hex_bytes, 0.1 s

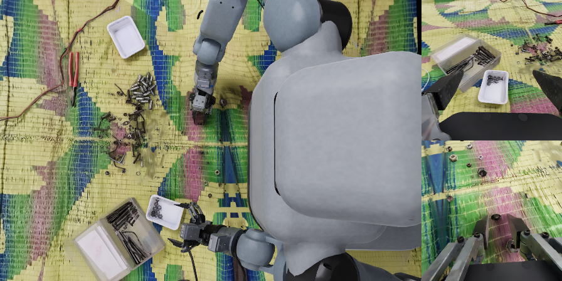R -40 1344 141, -13 70 -71, -98 0 18, 30. L -118 1135 -182, -79 59 14, 18 1 98, 101. Camera 1358, 0 100 6, 100 0 0

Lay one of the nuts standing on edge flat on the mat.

7FB7FC7FE800800800BA9800800800800800800000
